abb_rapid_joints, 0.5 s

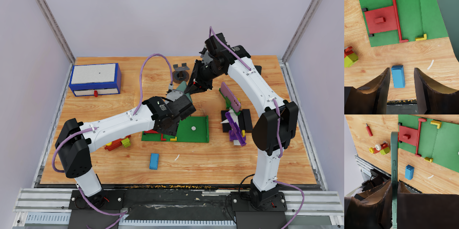R joints 23 110 111 -62 -30 37, 353 -40 235, 18 62 -77, -4 -77 -63, 8. L joints -58 97 83 -59 -28 -39, 236 44 157, 54 3 -84, -20 -97 -16, 30. Camera -196 -4 958, 52 2 -85, 1 -100 -2
T_ROB_R: MoveAbsJ [23.1,109.9,110.5,-62.4,-29.8,36.9], vmax, fine, tool0;
T_ROB_R: g_MoveTo 7.6;
T_ROB_L: MoveAbsJ [-58.0,96.7,82.8,-58.8,-28.3,-39.0], vmax, fine, tool0;
T_ROB_L: g_MoveTo 30.2;

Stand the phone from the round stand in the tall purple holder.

T_ROB_R: MoveAbsJ [19.1,98.0,98.3,-65.5,-17.1,18.0], vmax, fine, tool0;
T_ROB_R: g_MoveTo 0.0;
T_ROB_L: MoveAbsJ [-49.3,102.2,80.6,-52.4,-14.9,-38.1], vmax, fine, tool0;
T_ROB_L: g_MoveTo 29.6;
